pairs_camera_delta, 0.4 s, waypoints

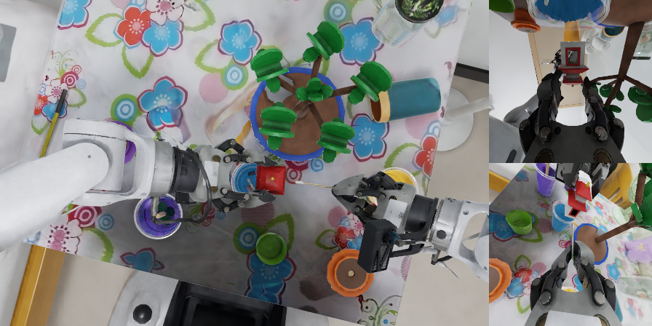R 145 41 730, -87 -27 41, 10 -91 -40, 2. L 35 23 683, 92 11 38, 9 -99 7, 36. Camera 849, 2 -6 -100

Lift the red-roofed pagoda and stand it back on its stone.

R: position x=+1 y=+1 z=+1 rotation rx=+0.0 ry=+0.0 rz=+0.0 grip=-2 | L: position x=-12 y=-50 z=+5 rotation rx=+0.1 ry=-1.6 rz=-14.2 grip=-11
